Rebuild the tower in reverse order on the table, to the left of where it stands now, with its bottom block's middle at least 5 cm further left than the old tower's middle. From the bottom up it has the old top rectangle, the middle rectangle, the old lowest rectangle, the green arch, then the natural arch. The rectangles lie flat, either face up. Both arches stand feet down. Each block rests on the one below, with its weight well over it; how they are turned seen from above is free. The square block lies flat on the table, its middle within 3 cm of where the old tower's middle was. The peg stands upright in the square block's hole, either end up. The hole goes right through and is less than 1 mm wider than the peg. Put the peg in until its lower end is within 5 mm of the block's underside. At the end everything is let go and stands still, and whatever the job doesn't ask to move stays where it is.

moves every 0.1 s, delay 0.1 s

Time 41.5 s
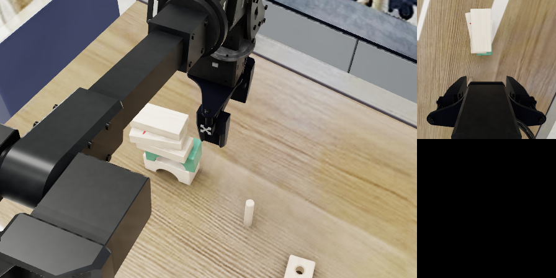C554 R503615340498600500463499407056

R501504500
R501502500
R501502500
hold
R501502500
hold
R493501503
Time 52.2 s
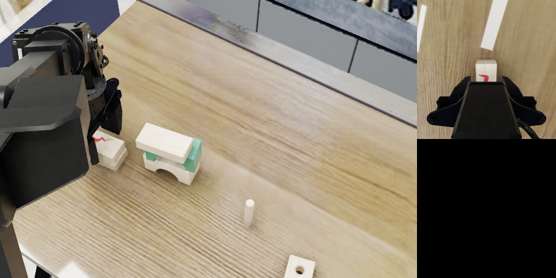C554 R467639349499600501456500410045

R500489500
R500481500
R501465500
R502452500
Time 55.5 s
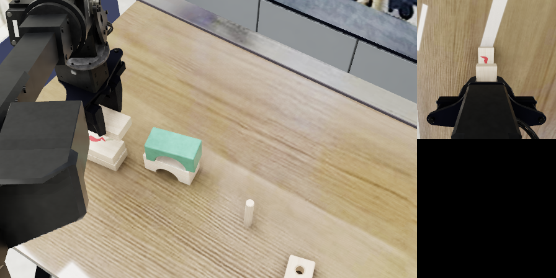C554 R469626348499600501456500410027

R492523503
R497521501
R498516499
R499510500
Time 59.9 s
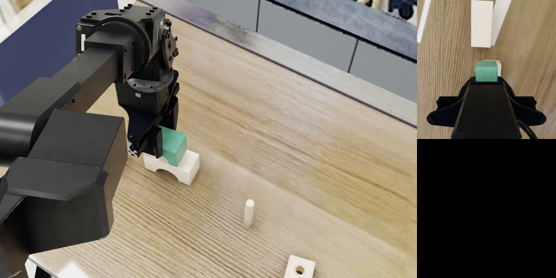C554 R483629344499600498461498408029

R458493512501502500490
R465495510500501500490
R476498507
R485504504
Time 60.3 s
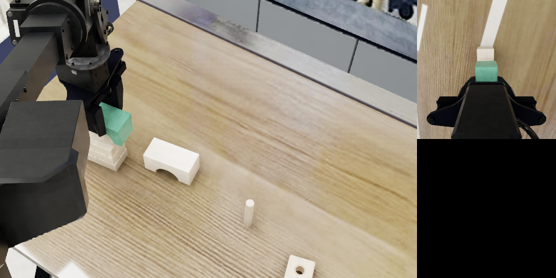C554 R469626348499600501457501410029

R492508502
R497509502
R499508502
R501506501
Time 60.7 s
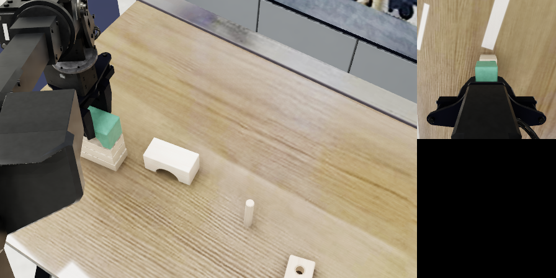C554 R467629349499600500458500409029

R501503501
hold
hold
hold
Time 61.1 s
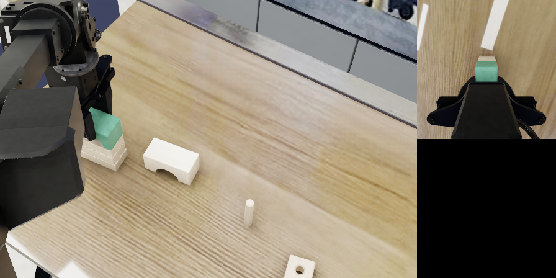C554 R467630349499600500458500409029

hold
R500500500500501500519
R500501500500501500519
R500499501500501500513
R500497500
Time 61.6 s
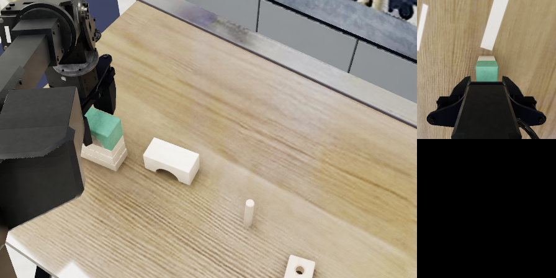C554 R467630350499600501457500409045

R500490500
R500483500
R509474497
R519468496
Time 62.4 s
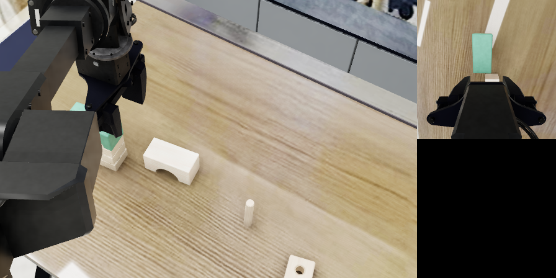C554 R478623347499600499459498409046

R528508492501501500500
R520513494
R511522497
R506528498
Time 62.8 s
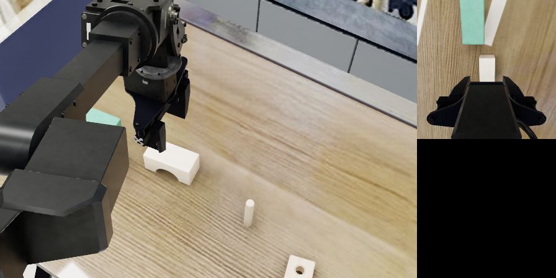C554 R487626345499600500458500409046

R501525497
R499518498
R500508500
R500503499
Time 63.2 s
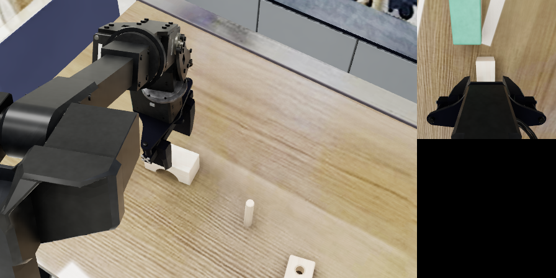C554 R489635345500600501458501409046

hold
hold
R499506500
R497513500
R497516500
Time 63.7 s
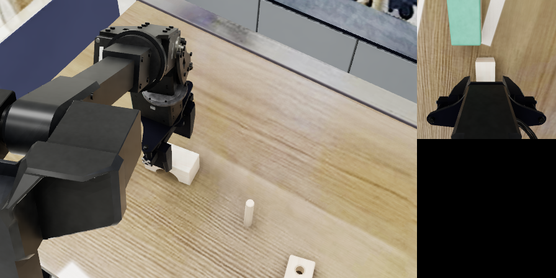C554 R489636345500600501458501409046

R496514499
R498508500500500500470
R499503500500500500470
R499500500500500500482
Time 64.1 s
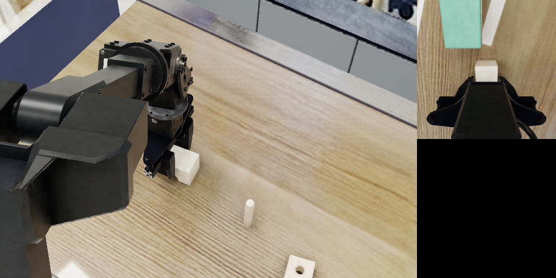C554 R489641344500600501458501409032

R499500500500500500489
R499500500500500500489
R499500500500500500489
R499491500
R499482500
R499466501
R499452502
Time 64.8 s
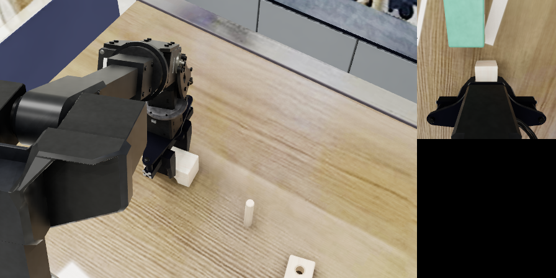C554 R488639343499600498458497409029

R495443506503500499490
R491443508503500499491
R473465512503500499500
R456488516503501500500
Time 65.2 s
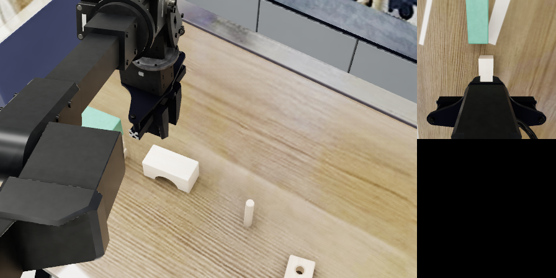C554 R486621344499600498456498410017

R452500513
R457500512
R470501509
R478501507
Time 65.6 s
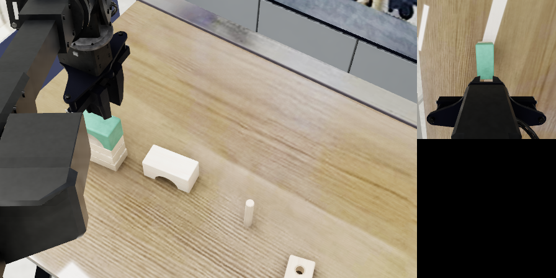C554 R470620348499600500456500410017

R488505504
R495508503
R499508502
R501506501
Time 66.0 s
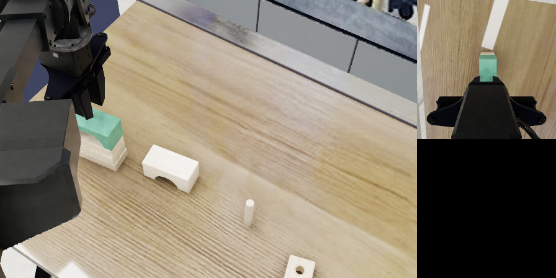C554 R466622349499600500457500410017

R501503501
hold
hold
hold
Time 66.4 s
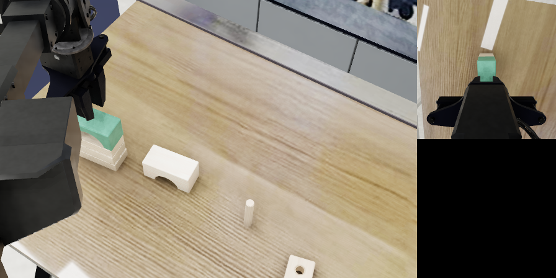C554 R466623350499600501457500410017

hold
R504494498
R509488497
R525494490500501500514
R539502484500501500514
R546504482500502500518
R544503484501502500511
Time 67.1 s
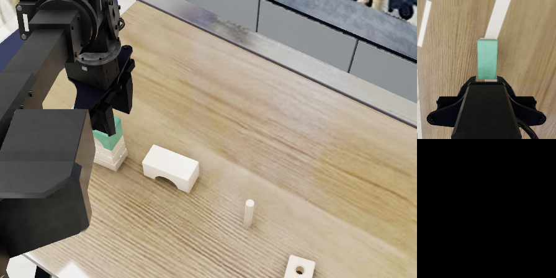C554 R475624346499600498459498409032

R535506488501503499512
R527509490501503499507
R515518494
R508526496
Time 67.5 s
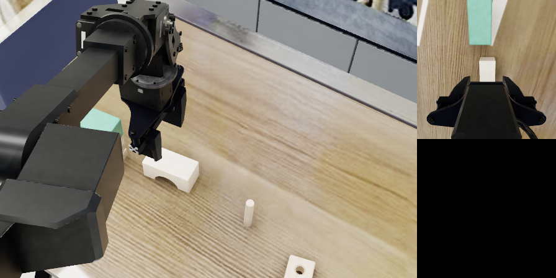C554 R486627342499600500458499409046

R502522498
R500519498
R500510499
R500503499
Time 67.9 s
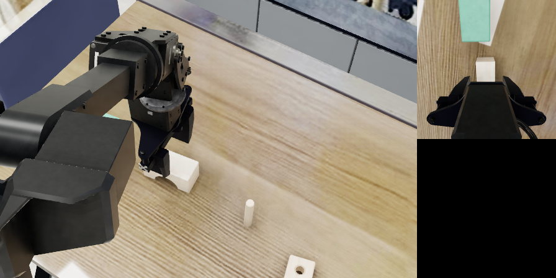C554 R488635342500600501457501410046

hold
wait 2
R500507500
R499513500
R499516499
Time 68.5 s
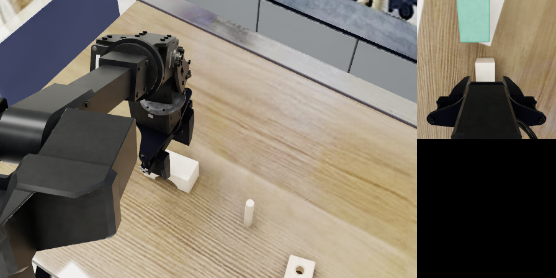C554 R488636342500600502457502410046

R499515499
R499509499499500501470
R499503499499500501470
R500500499500499500482
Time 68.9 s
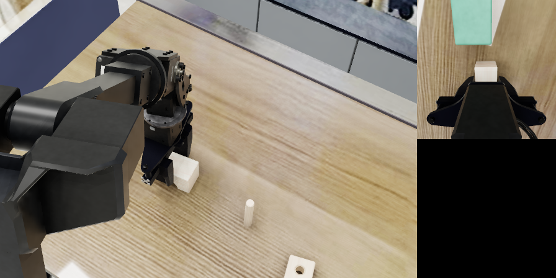C554 R488641342500600501456501410032

R500500499500499500489
R500500500500499500489
R500500500500499500489
R500491500
R500483499
R500467500
R500453501
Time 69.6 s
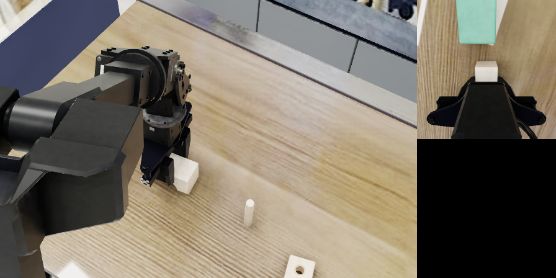C554 R488639340499600498457498410029

R493446508503500499490
R485447511503500499490
R470468515
R455487520
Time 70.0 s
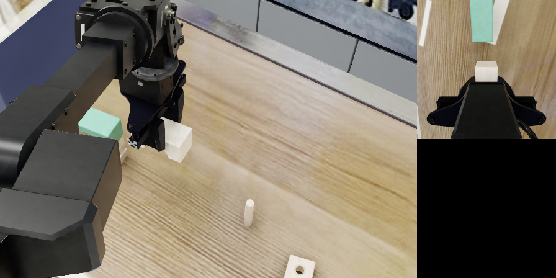C554 R485622342499600498455498411029

R455497517
R459498515
R471501509
R480501506
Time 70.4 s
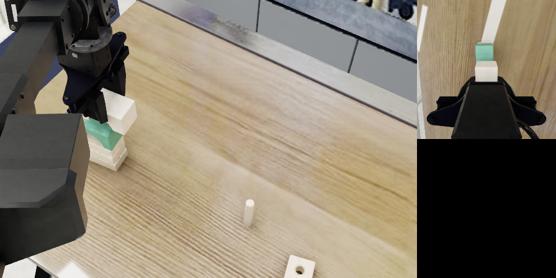C554 R470620348499600501456501410029

R490504503
R495507502
R499507502
R500506501
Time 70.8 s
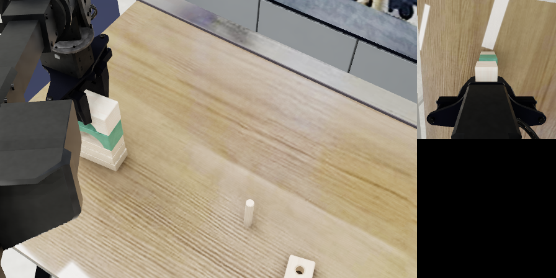C554 R467622349499600500457499410029

R500503501
hold
hold
hold
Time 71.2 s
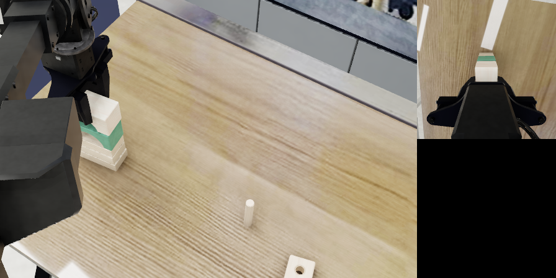C554 R467623350499600501457500410029

R500501500500501500519
R500501500500501500519
R500500500500501500514
R500498500
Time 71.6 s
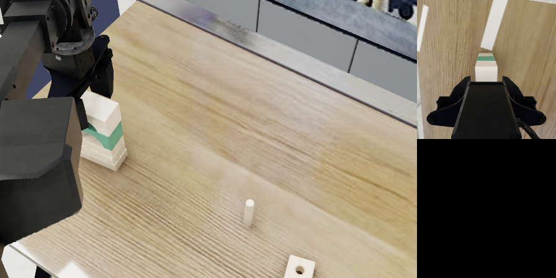C554 R467623350499600501456500410045

R500488500
R501479500
R509472493500506500500
R517468488501513500500
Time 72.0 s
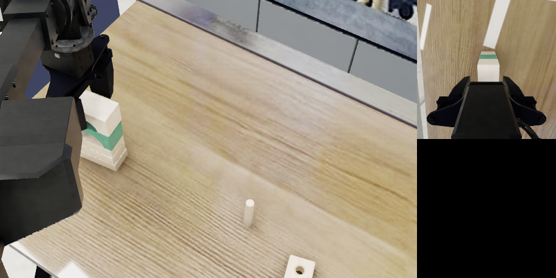C554 R467621349499600498456498410047

R531482477502524500500
R545501469502533499500
R552512462500536500500
R552513463501537500500
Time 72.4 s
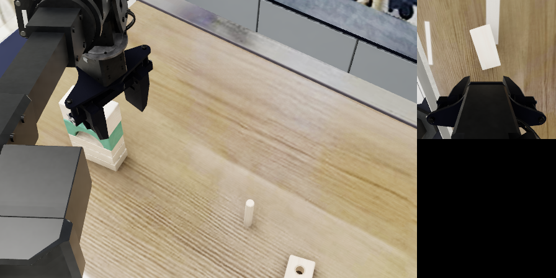C554 R478618340499600499429498430047

R553513463501538500500
R552513463501537500500
R553514462500538499500
R552514461500538499500
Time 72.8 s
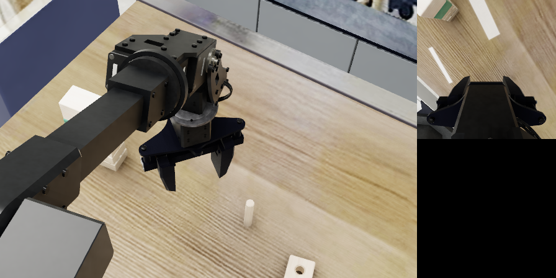C554 R496623329499600499406499466047

R549514463501536500500
R545514465500533500500
R537511470500528500500
R529511475500522501500
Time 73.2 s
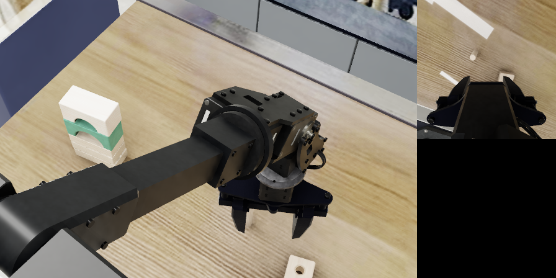C554 R516628316501600501401501517047

R519517483499514500500
R511523489499508500500
R502522495499503502500
R500518498
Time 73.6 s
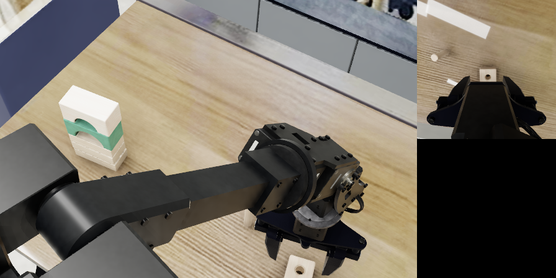C554 R523634311502600501406501533047

R500510499
R499504498
hold
hold
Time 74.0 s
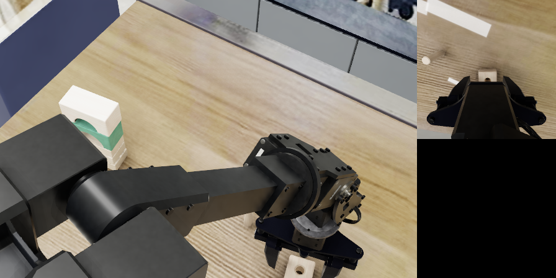C554 R523639311500600500406500533047

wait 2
R501506499500500500500
R501510500500498500500
R500512500
R499511500500497500500
R499506500500498500470
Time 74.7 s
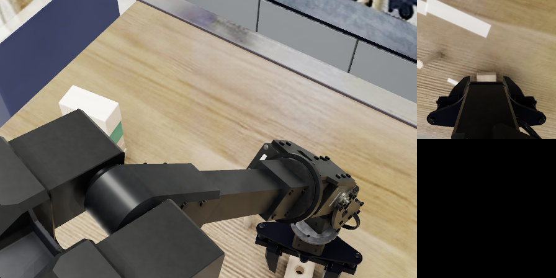C554 R523642311501600501406501533047

R499502499500499500470
R500500500500499500482
R500500500500499500490
R500500500500499500490
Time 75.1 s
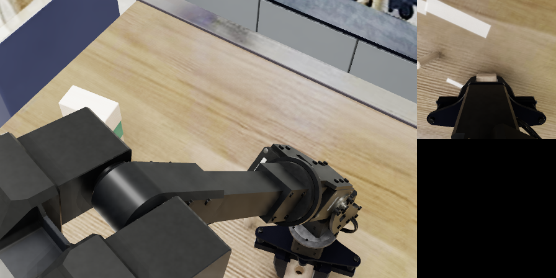C554 R523643311501600501405501532027

R500500500499499501490
R500491500
R500481500
R500464500
R502449502
R492452517503499497490
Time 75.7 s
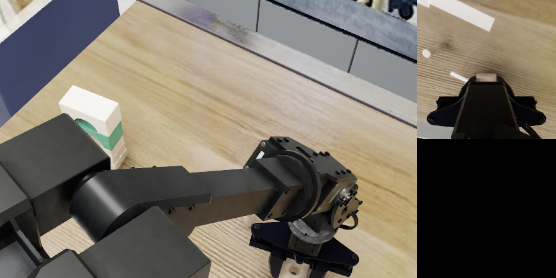C554 R522637309497600497405498532027

R479464529503499497490
R465484540
R458498547501496499490
R455506549500495499490
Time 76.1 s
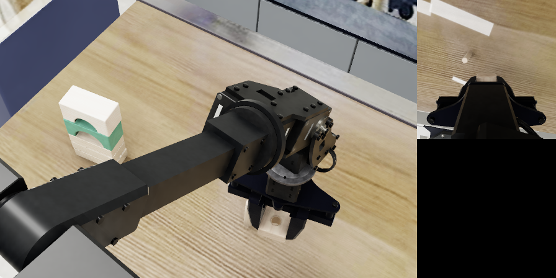C554 R514627319499600499407500536027

R455507549500495499490
R459509543500495500490
R463508538501495500490
R472509529501497500490
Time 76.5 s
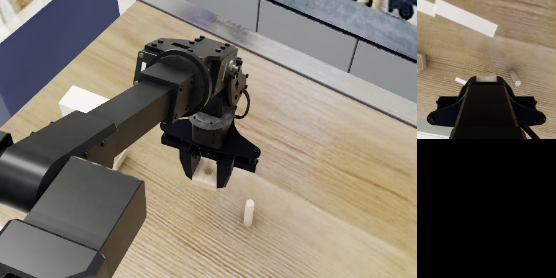C554 R498629334499600499406500535027

R478512522501497500490
R487521513
R493528508
R496525503
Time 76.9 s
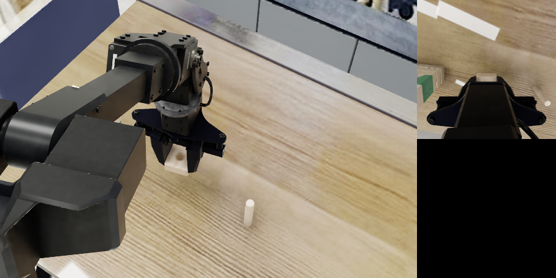C554 R492634340500600501405499533027

R497518501
R499512500
R499509500
R499505500
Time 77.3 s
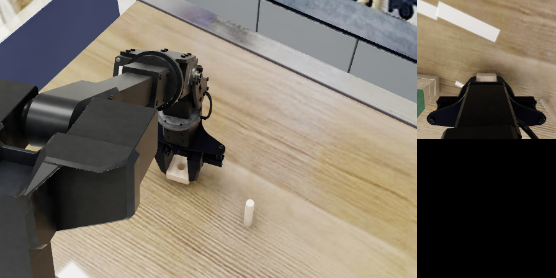C554 R492642342500600501405500532027

R499502499
hold
hold
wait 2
R499501501500499500520
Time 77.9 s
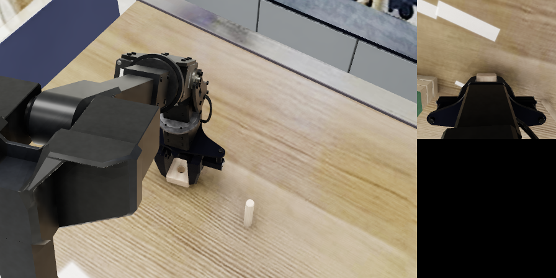C554 R492643342500600501405500532028

R499502501500500500520
R500500500500500500514
R499498500
R501489499
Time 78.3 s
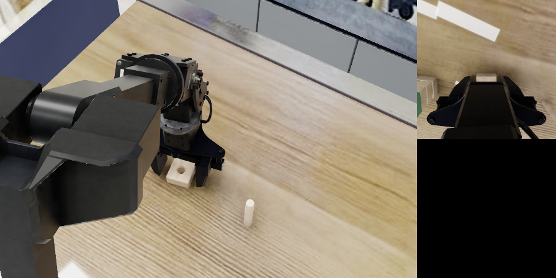C554 R492643342500600501405500532046

R503480497
R515472486499491500495
R527465478501482499495
R537465471501483499492
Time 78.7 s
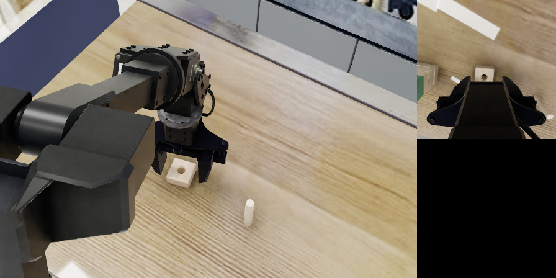C554 R494637339500600500402500520043

R539467467500484500495
R534474471500487500494
R529479476501491500500
R517496484500495500500
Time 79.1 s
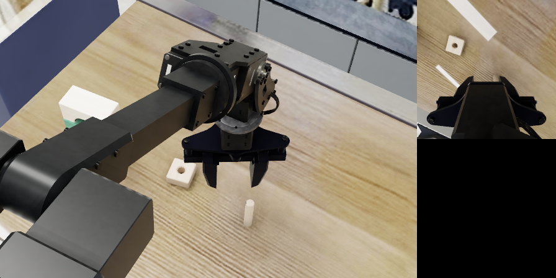C554 R507627330500600501400500495035

R511509489
R503515494
R501515499
R499510500
